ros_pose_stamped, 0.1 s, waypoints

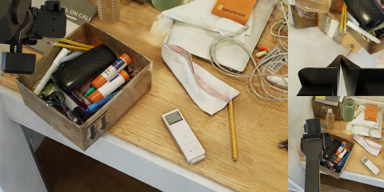R 443 232 220, 43 42 -80, -72 -37 -59, 0. Camera 15 -312 932, 48 29 -83, 52 -85 0
pose: {position: {x: 0.4430, y: 0.2320, z: 0.2196}, orientation: {x: -0.823, y: 0.472, z: -0.089, w: 0.305}}
gripper: {position: 0.0000}

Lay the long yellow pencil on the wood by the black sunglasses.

pose: {position: {x: 0.4475, y: 0.2307, z: 0.2158}, orientation: {x: -0.819, y: 0.476, z: -0.089, w: 0.308}}
